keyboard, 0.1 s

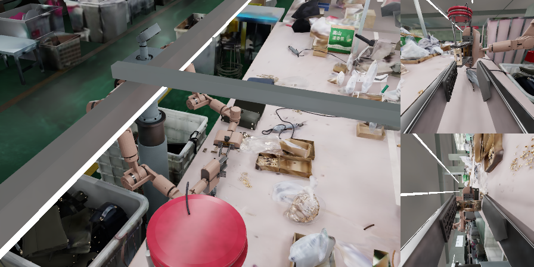R 126 1149 1419, 56 1 83, 0 100 -1, 38. L 123 1155 1493, -26 2 -97, -97 0 26, 31. Camera 1286, 0 56 83, 100 0 0

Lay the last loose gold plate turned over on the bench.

R> a3 r3 w5 x7 L> r2 s5 x1
